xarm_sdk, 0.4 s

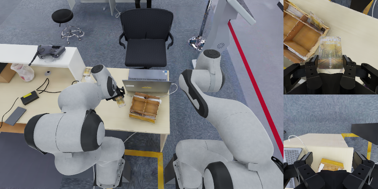R 338 -249 339, 4 -1 -100, -100 0 -4, 85. L 382 218 203, 7 -19 -98, -32 93 -20, 50. Camera -185 17 1130, 54 4 -84, 4 -100 -2
right.set_servo_cartesian([338.0, -249.4, 339.2, -177.8, -0.7, -89.8])
right.set_gripper_position(850)
left.set_servo_cartesian([382.0, 218.2, 203.2, -168.3, 0.3, -161.0])
left.set_gripper_position(499)

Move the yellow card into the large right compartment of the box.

left.set_servo_cartesian([378.7, 156.7, 210.9, -170.0, 5.6, -168.7])
left.set_gripper_position(98)
